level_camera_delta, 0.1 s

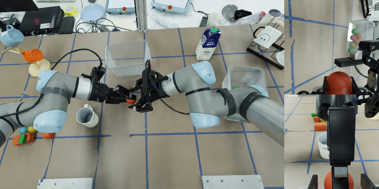R -79 583 246, -82 57 -2, -2 0 100, 71. L -76 585 245, 82 57 1, 57 -82 2, 35. Camera 795, -5 91 41, 100 5 0

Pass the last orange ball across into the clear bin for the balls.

R500500500500500500460 L500500500500500500465
